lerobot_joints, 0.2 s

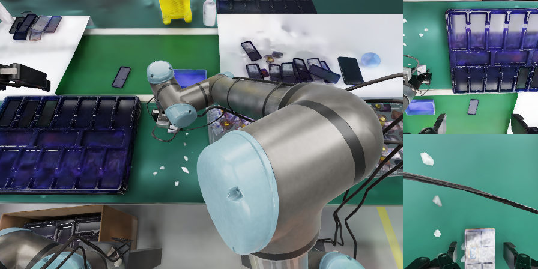R joints 118 -55 95 -130 -90 37, 502 117 11, 0 0 -100, 14 99 0, 66. L joints 72 -126 113 -102 -81 -15, 371 367 416, 45 2 -90, 1 100 2, 87. Camera 79 1 763, 46 0 -89, 0 -100 0
{"right_j1.pos": 118.2, "right_j2.pos": -55.3, "right_j3.pos": 95.0, "right_j4.pos": -129.6, "right_j5.pos": -90.3, "right_j6.pos": 36.7, "right_grip.pos": 75, "left_j1.pos": 72.0, "left_j2.pos": -126.1, "left_j3.pos": 112.9, "left_j4.pos": -101.9, "left_j5.pos": -81.2, "left_j6.pos": -15.1, "left_grip.pos": 99}

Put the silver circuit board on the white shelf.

{"right_j1.pos": 118.3, "right_j2.pos": -55.1, "right_j3.pos": 95.1, "right_j4.pos": -129.8, "right_j5.pos": -90.3, "right_j6.pos": 36.7, "right_grip.pos": 75, "left_j1.pos": 72.0, "left_j2.pos": -126.1, "left_j3.pos": 112.9, "left_j4.pos": -101.9, "left_j5.pos": -81.2, "left_j6.pos": -15.1, "left_grip.pos": 99}
